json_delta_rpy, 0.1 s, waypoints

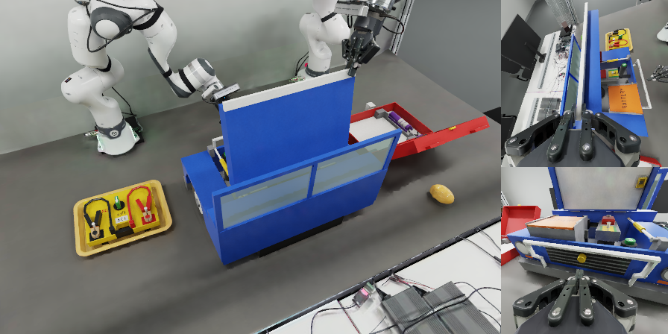R 298 -33 156, 86 23 -46, 25 -97 0, 0. L 626 179 548, 29 -48 -83, -95 -8 -29, 14. Camera 1335 -459 1077, -64 29 -71, 41 91 0

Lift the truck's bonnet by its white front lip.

{"right": {"position": {"x": 1.8, "y": 1.6, "z": -0.4}, "rotation": {"roll": 0.1, "pitch": 0.1, "yaw": 0.3}}, "left": {"position": {"x": 8.6, "y": 2.6, "z": 1.5}, "rotation": {"roll": 0.7, "pitch": -1.8, "yaw": 1.1}, "grip": 0.00}}
